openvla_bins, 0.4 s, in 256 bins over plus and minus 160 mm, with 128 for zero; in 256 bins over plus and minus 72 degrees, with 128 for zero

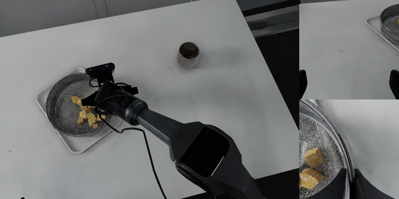R -124 -13 785, -13 -3 99, 97 -22 12, 7. L -354 261 579, -26 -64 72, 96 -20 18, 100. Camera 765, 0 -38 -93

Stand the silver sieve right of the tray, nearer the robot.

128 125 120 128 128 128 0 128 128 128 128 128 128 255
